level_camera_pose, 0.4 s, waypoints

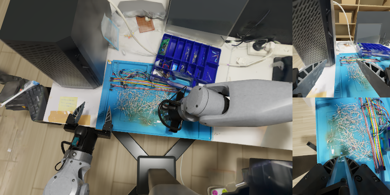R 83 712 131, -33 94 8, 24 0 97, 14. L -158 608 134, 15 27 95, 99 -1 -16, 83. Camera 743, 1 96 27, 100 -1 0
R521678283467594508524500597014 L461652284515527595599499484083

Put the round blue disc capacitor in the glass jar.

R520680283466594509524500597014 L461652283
